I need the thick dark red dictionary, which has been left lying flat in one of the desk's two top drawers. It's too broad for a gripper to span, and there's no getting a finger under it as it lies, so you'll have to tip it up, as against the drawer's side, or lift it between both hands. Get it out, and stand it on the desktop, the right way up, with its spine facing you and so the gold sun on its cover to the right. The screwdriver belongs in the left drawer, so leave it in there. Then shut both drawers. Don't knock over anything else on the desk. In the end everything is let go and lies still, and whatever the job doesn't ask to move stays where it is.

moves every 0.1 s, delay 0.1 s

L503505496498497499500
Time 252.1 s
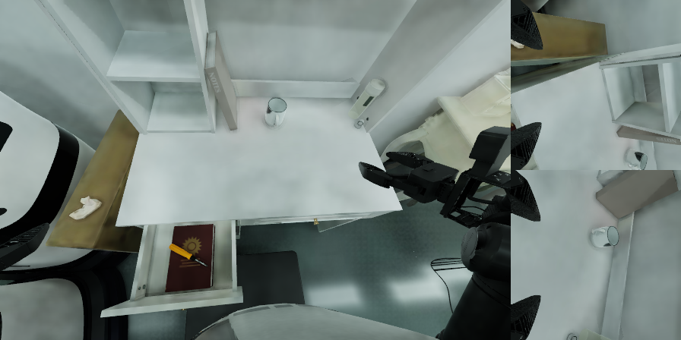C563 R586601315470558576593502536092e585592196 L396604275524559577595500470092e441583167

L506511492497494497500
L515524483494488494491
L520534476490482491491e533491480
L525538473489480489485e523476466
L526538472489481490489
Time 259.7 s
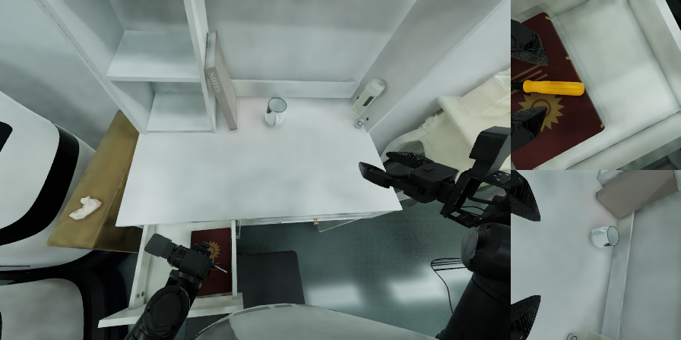C563 R586601315470558576593502536092e585592196 L466686252487599505540501592054e439589178

hold
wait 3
L500504501
L500509501500502500500
L499514500
L499517499500503500500
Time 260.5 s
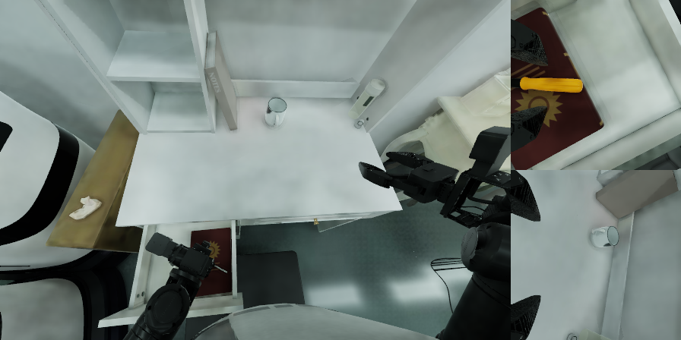C563 R586601315470558576593502536092e585592196 L466688253487599506541500591054e439589179

L499515499
L500513498
L500507499499501500460
L501503499499501500460e496501504
L501501499500501500462e495500503
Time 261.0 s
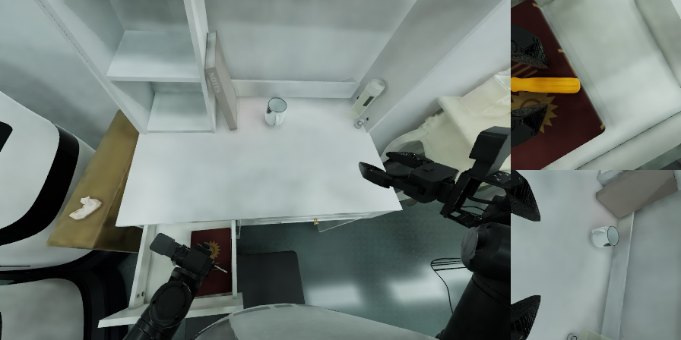C563 R586601315470558576593502536092e585592196 L466694253488599506543500590038e439590181

L499501499500500501480
L500501498499500500490
L500501498499500500490
L499501498500500500490
L499501498
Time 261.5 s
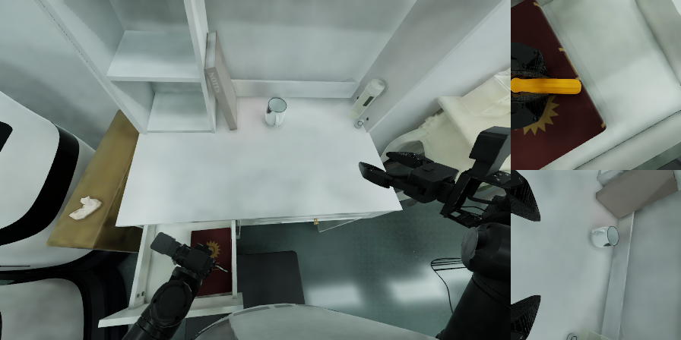C563 R586601315470558576593502536092e585592196 L466693253487599506543500590020e438590181

hold
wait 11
L498493498
L495484498
L485484499500506500490
L475488499500511500490
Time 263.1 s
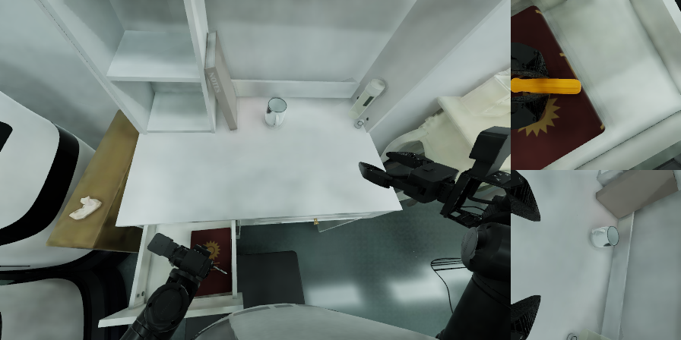C563 R586601315470558576593502536092e585592196 L465690252488599506545500589020e434588181

L457494496500518501490
L448498496501524501490
L442503495501525502490
L444505495500524502490
L458518495499517502490e478487510
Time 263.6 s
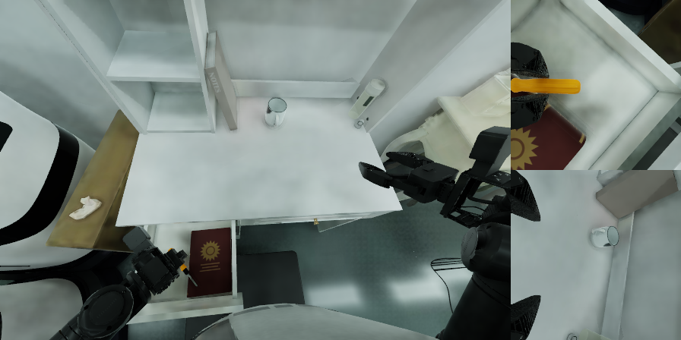C563 R586601315470558576593502536092e585592196 L444690250492599511574499567020e413578183

L470530497500511502490e497502509
L486531499500505500490
L493527499
L499520501
L501514500
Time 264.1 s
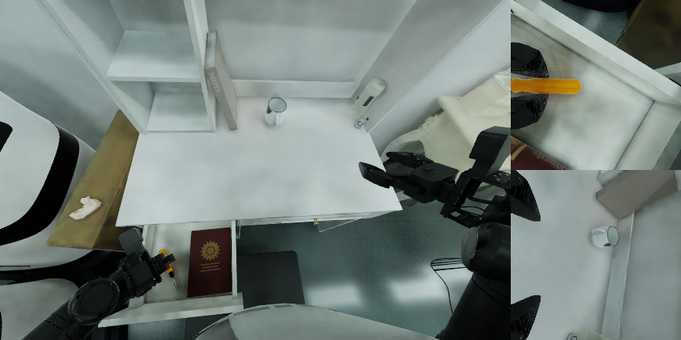C563 R586601315470558576593502536092e585592196 L433703249492599512583500556020e410578188

L501507501500500500524
L502502502500500500524
L502500501500500500519
L502500501500501500508
hold
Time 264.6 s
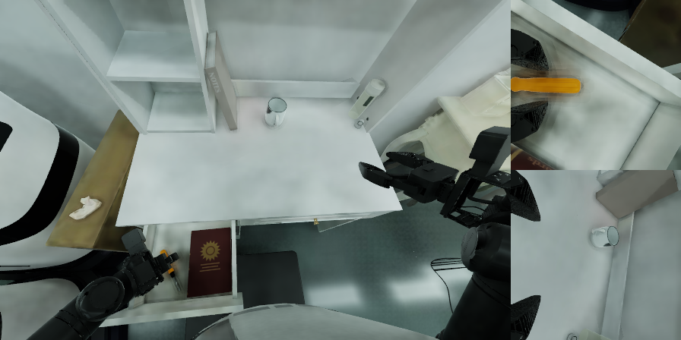C563 R586601315470558576593502536092e585592196 L433705249492599512583500556041e411579189

hold
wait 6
L501492500
L502485499500502500500
L506477500502506497505
L510473500503508495505
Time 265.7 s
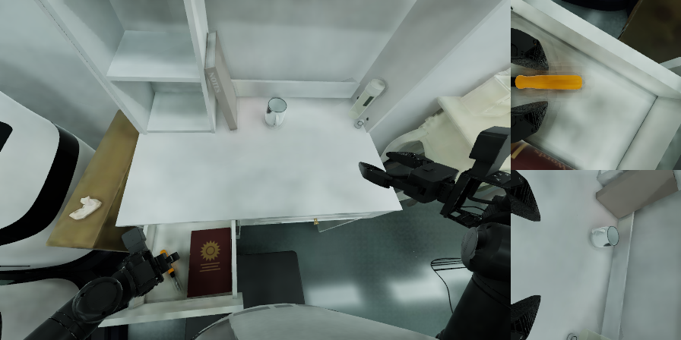C563 R586601315470558576593502536092e585592196 L435700250494599513585498552042e408576188

L519478500507511491517
L529485501510514486515
L532489498510516484525
L532490498511516484518
L532491497511515484526e496492496
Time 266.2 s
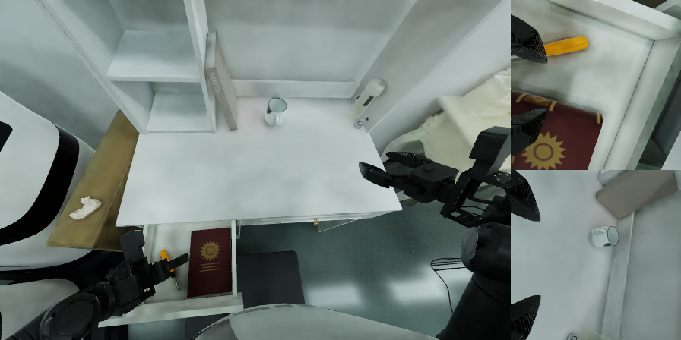C563 R586601315470558576593502536092e585592196 L448692252520594527591472530065e401569186

L531492497510515484519e499497497
L521494498507511489518
L513496499505507493511
L507498500503503496506
hold
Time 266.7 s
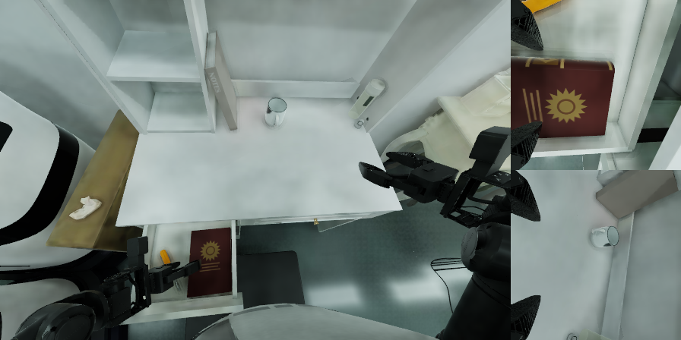C563 R586601315470558576593502536092e585592196 L461688251546583533586450505092e401567185

hold
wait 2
Le509505490
Le519510480
Le525513476
L499499502e528514477
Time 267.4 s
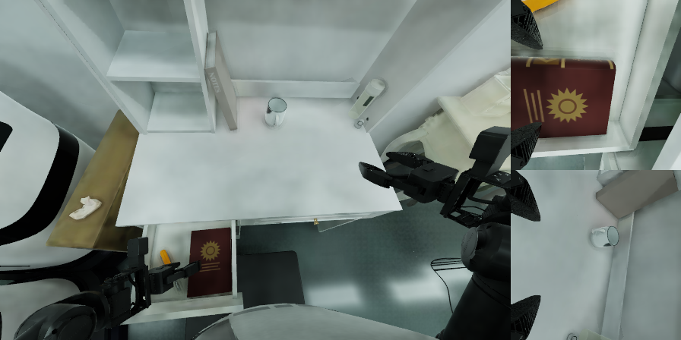C563 R586601315470558576593502536092e585592196 L461688251546582533586450505093e406570180

L497500500e532515477
L495502498e537516476
L493502496e540516478
L493502496e543516480
L493503495e545516483
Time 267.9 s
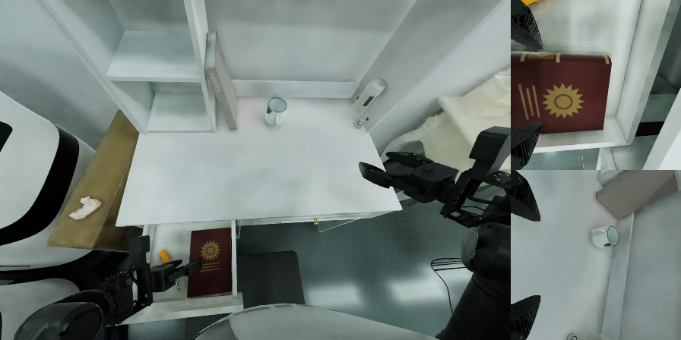C563 R586601315470558576593502536092e585592196 L462688252547582534586449503093e418576173

L493503494498499501500e547516486
L493503494497499501500e548516489
L494502495497498501500e549515492
L495501496e550514495
L496502495e543511497
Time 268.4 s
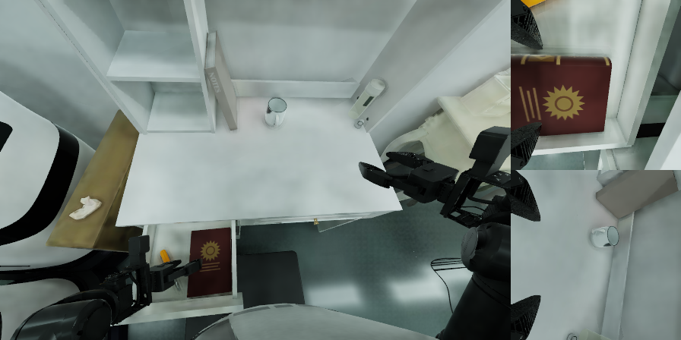C563 R586601315470558576593502536092e585592196 L462688252547582533586450503093e433581169

L497502494
L496502495
L497501495
L499501496
L498501497
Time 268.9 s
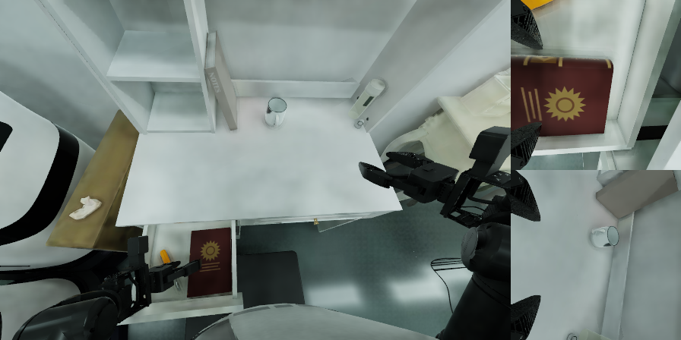C563 R586601315470558576593502536092e585592196 L461688251546582533586449505093e440583168

L498501498
hold
hold
hold
hold
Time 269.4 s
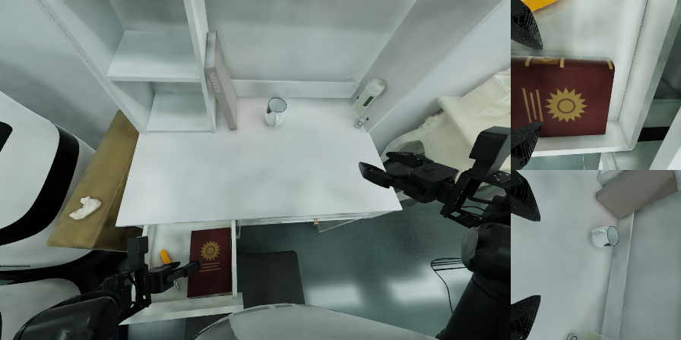C563 R586601315470558576593502536092e585592196 L461688251546583532586450505093e442584168

hold
L501509500
L501517501
L505528501
L507535502e491508516
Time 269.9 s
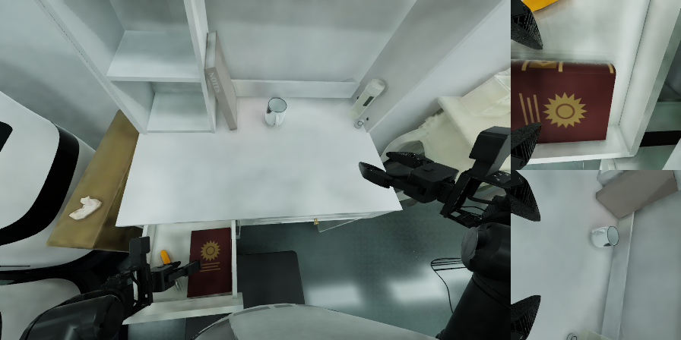C563 R586601315470558576593502536092e585592196 L460693251545583533587450505093e442585170

L514525501e491505511
L515512499
L517503501
L516501501
L509501500e496499499
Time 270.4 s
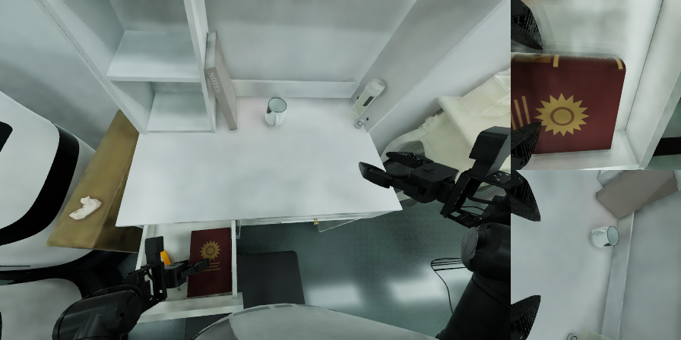C563 R586601315470558576593502536092e585592196 L467701252545583532587451506093e441587174

L505500500e493498499
L505499498
L504500498
L504500499
L504499499
L504499499
L504500499
L503500499
L503499499
L503499499
L503500499
L503500499
L503500499
L503499500
L503499500
L503500499
L505500499
L507500500
L507499500
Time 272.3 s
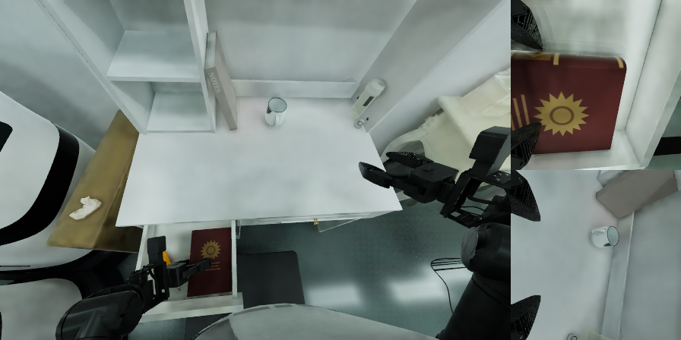C563 R586601315470558576593502536092e585592196 L467701253544583533587451506093e440587174

L507499500e497499499
L506499499e496499500
L506499499
L506499500
L506499500
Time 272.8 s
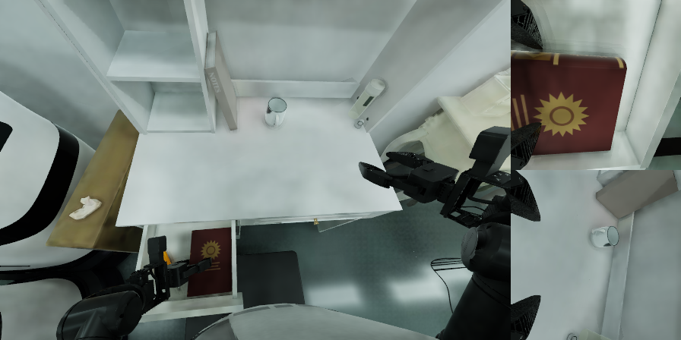C563 R586601315470558576593502536092e585592196 L467701253544584533587452506093e439587174

L507499500
L507499499
L506499500
L506499500
L506499499
L507499500
L507498500
L512499500
L518499500
L518498500
L517493500501500497500e494497498
L517489499501501496500e490495496
L517484499500502496500
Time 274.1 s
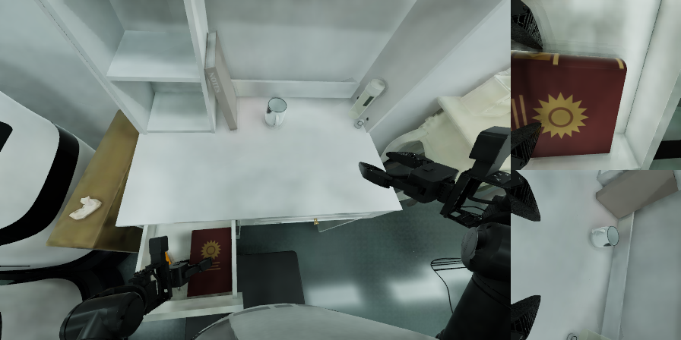C563 R586601315470558576593502536092e585592196 L467701253542585533589454506093e439586173

L517481499500501496500
L517484500500500496500
L517484500500500498500
L517481500500501499500e495494494
L517481499500501499500e493494494
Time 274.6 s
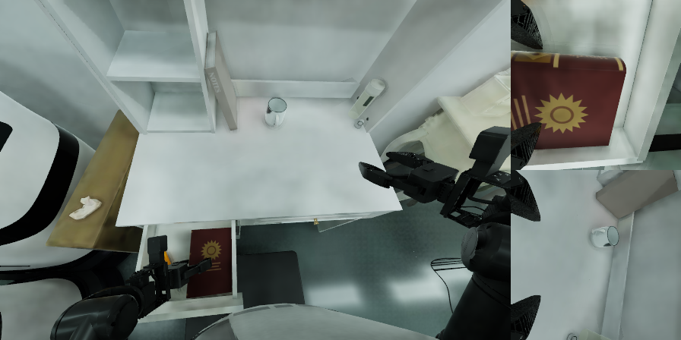C563 R586601315470558576593502536092e585592196 L467696252539586533590457506093e437584171

L518481498499502499500
L519480499499501499500
L520479499499501498500
L520483498499501497500e498497497
L521483498499501497500e497497497
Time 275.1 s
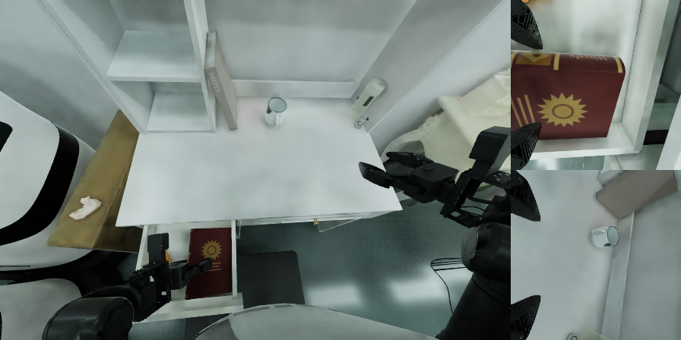C563 R586601315470558576593502536092e585592196 L467689252533589531593463506093e436582168

L522482497499502498500
L523481497499502498500
L523482498499501497500
L524482498498501497500
L500500500500500500500
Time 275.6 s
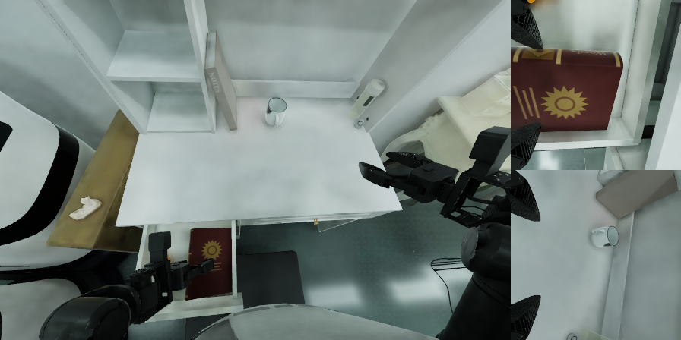C563 R586601315470558576593502536092e585592196 L470684251532591528594465506093e435581167

L500500500500500500500
L488505491497500504500
L502496501
L492501502
L491501502
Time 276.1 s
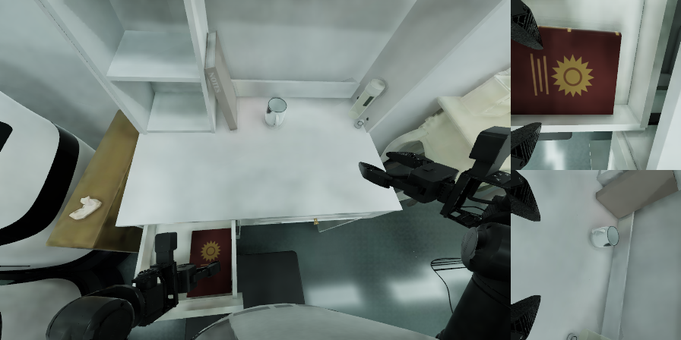C563 R586601315470558576593502536092e585592196 L475683249535590527593463506093e436581167

L491501502
L484504503501499500500
L479506504502499497500
L467512504504498494500
L460515504506497492500
L465527500503498496500
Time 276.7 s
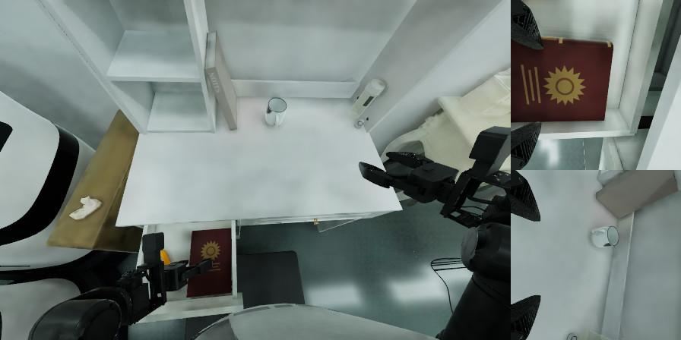C563 R586601315470558576593502536092e585592196 L467685252542585532589454505093e432580168

L480534500501499499500
L497535503
L502536503
L511522502
L516508503
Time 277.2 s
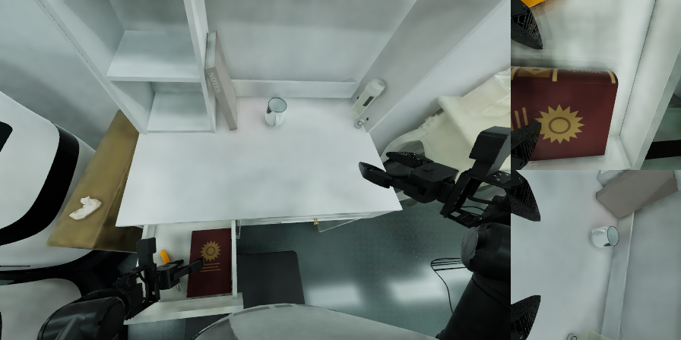C563 R586601315470558576593502536092e585592196 L462701252544583535587452506093e430583174

L515501504
L512500504
L506500502
L501499502
L500499502
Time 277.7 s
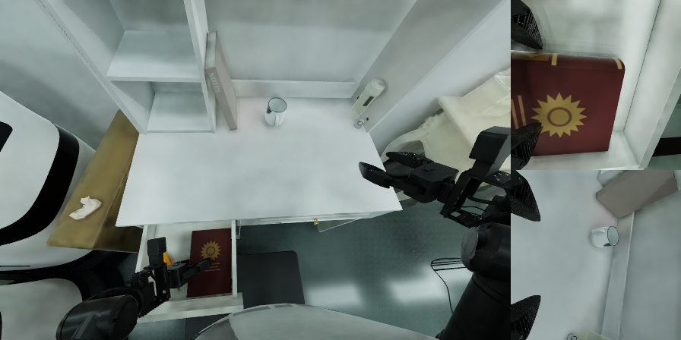C563 R586601315470558576593502536092e585592196 L467702253543583535587452506093e433585175

L500499502
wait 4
L502499501
L503499501
L504499501
L505498501
L505496502
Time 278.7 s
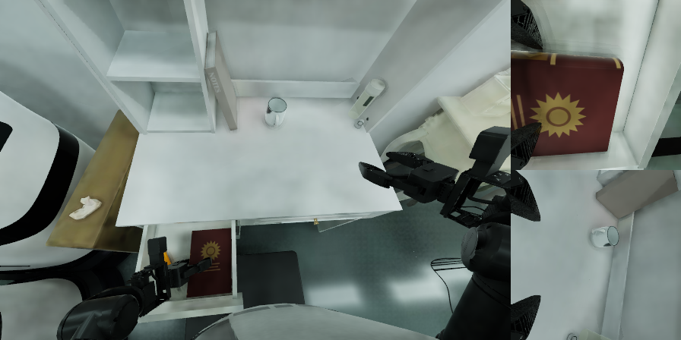C563 R586601315470558576593502536092e585592196 L467702253543584535588453506093e433585175

L505493502
L505490502
L504489503
L504492502e494498500
L504496502e495499501
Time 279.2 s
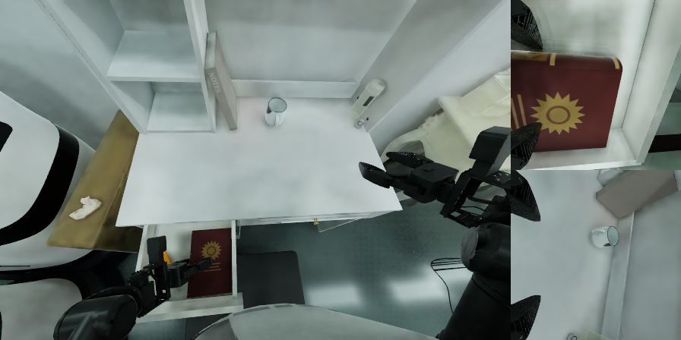C563 R586601315470558576593502536092e585592196 L467699254542584534588453506093e433584174

L504498501
L504499500
L504499500
L504499500
L504499500
L504499500
L504499500
L504499500
L504499500
L504499500
L504499500
L506498501
L507497501
L507497501
L507493501
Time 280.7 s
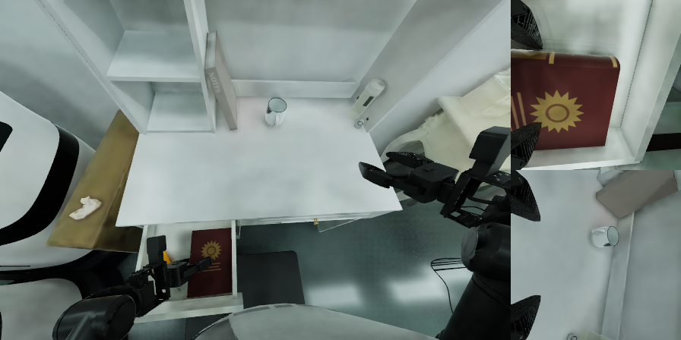C563 R586601315470558576593502536092e585592196 L467698254542584535588454506093e431584173

L506490500
L506487501
L506487501
L506491501
L506495500
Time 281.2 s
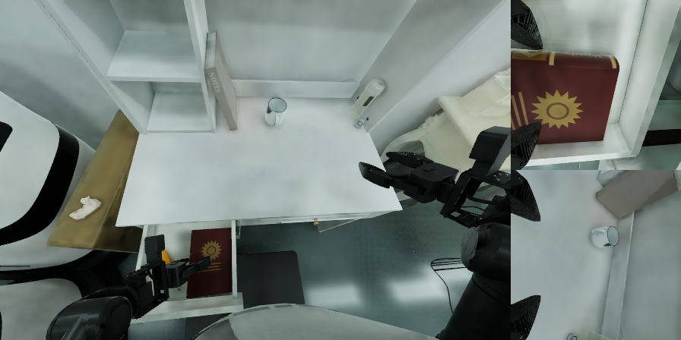C563 R586601315470558576593502536092e585592196 L467695254541584535589454506093e431583172

L507497500
L507497501
L507497500
L507497500
L507497501
L507497501
L507497500
L507497500
L507497500
L507497501
L507497501
L507494500
L508491500
L508488500499500499500
L508486500
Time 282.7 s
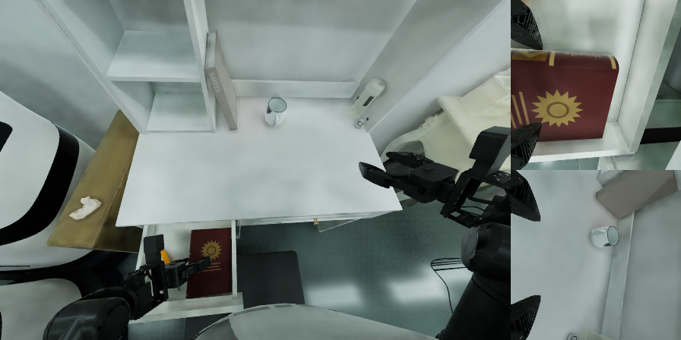C563 R586601315470558576593502536092e585592196 L467693254541585534589455506093e431582171

L508486500
L508486500500500498500
L509486500499501499500
L509487500
L510488500
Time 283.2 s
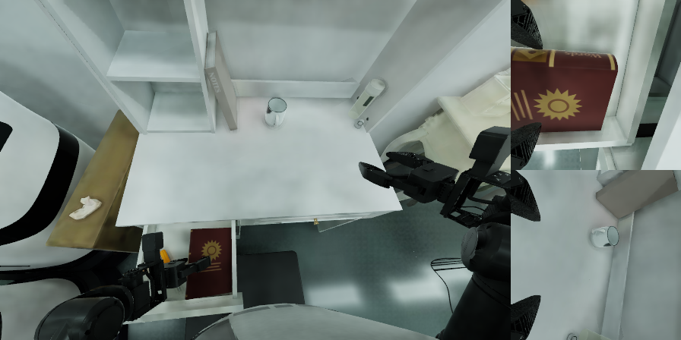C563 R586601315470558576593502536092e585592196 L467687254540586533590456506093e431581169

L510488500500500499500
L509492499
L508495499
L508497499
L508498499
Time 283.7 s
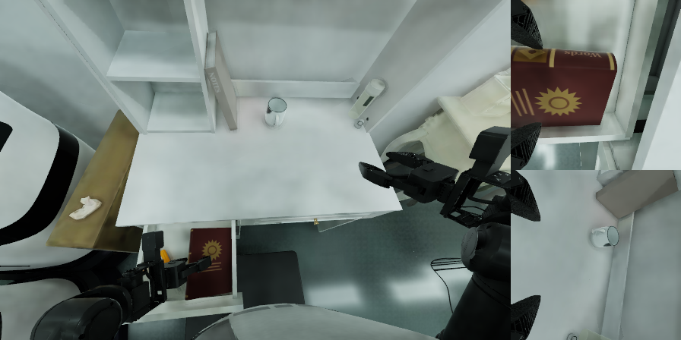C563 R586601315470558576593502536092e585592196 L468685254538586533590458506093e431580168

L508498499
L508498499
L508498499
L508498499
L508498499
L508498499
L508498499
L508498499
L508498499
L509496499
L510495498
L511492498499500499500
L512490498
L514488498498501499500
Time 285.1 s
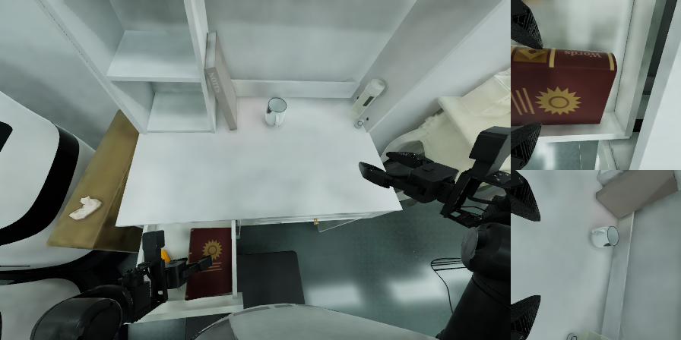C563 R586601315470558576593502536092e585592196 L468683254537587533591459506093e432580168

L514488498
L515488498498501499500
L515489498
L516489498498501498500e499501501
L517489498498501499500e499501502
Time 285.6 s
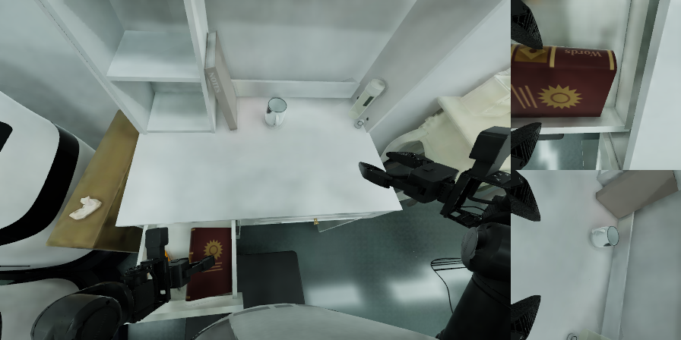C563 R586601315470558576593502536092e585592196 L471678254534589530592462507093e434581168

L517490497
L518490497498502499500
L518491498
L519491498498501499500
L516494498
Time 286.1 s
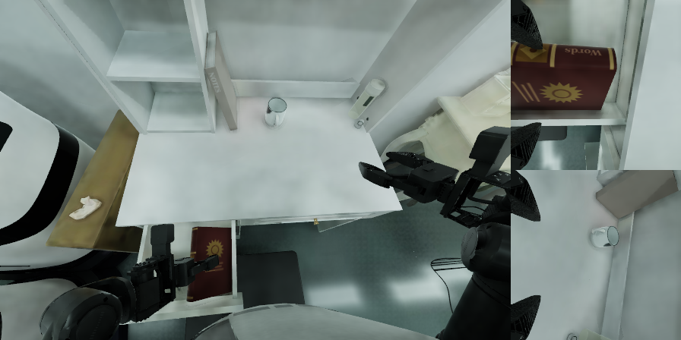C563 R586601315470558576593502536092e585592196 L474674254531591527594466507093e435582168

L514496498499501497500e497500501
L512498497499501496500e494499501
L511499496500501496500
L511499496500501497500
L511500495499501497500
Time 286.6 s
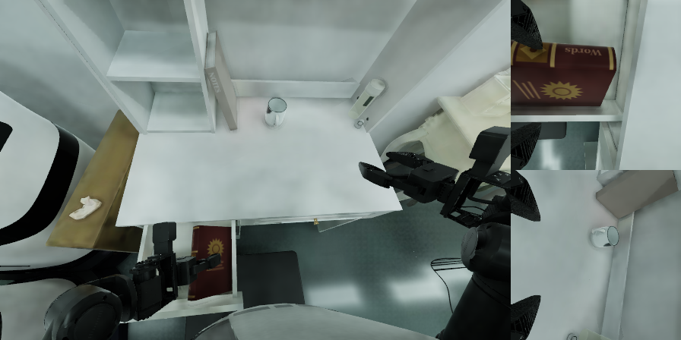C563 R586601315470558576593502536092e585592196 L474673255531591528594466506093e435582169

L511500494498501497500
L511500494498501497500
L511500494499501497500
L511500494499501497500
L511500494499501497500
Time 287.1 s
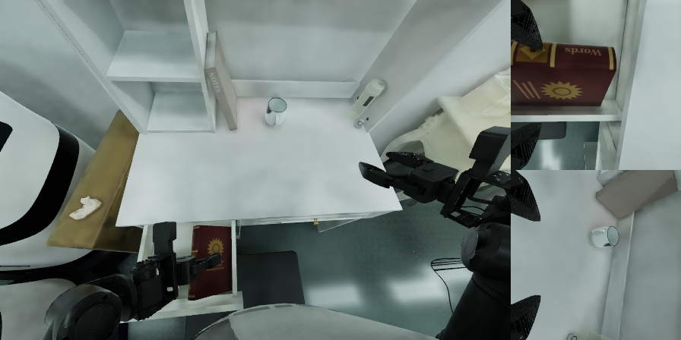C563 R586601315470558576593502536092e585592196 L475673255531591528594466506093e435582169

L511500494499501497500
L511500494499501497500
L513497494498501498500
L514494494498501498500
L516493495497501499500
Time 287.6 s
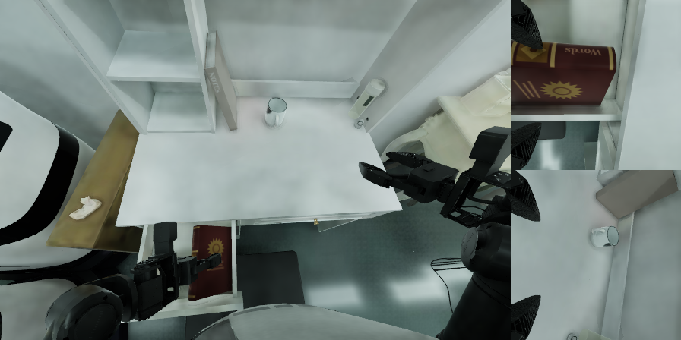C563 R586601315470558576593502536092e585592196 L475673255531591528594466506093e435582169

L517493496497501499500
L518494497498501500500e499503505
L518494497498501500500e495502506
L519496496498502500500
L519496497498502501500
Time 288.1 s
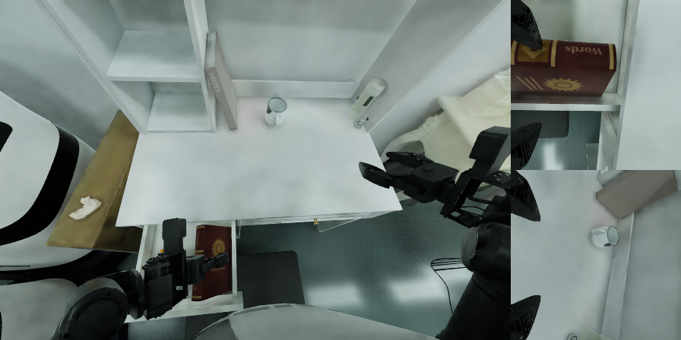C563 R586601315470558576593502536092e585592196 L480669255528593525595470507093e437584171

L521496497499501501500
L522497497e499502504
L517500496499501499500e492501505
L513503493498502501500
L509505493497501502500
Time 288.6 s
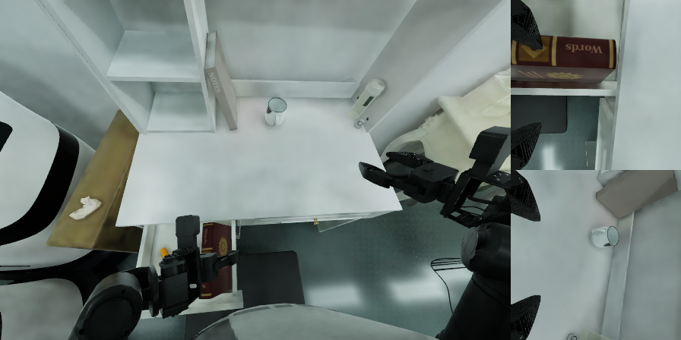C563 R586601315470558576593502536092e585592196 L488666256525593526596472506093e438586173

L511505494497500501500
L507505493e493501505
L505506493498501502500e489500505
L500508493498501504500
L502508494498501503500
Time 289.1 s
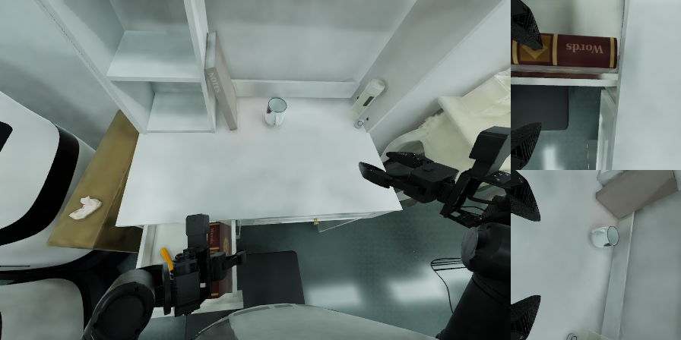C563 R586601315470558576593502536092e585592196 L493665256525594525596473506093e438587175

L501508495498500503500
L499508495498500503500e494501505
L497508494498500502500e489500505
L495508494498501503500
L495508495498500503500
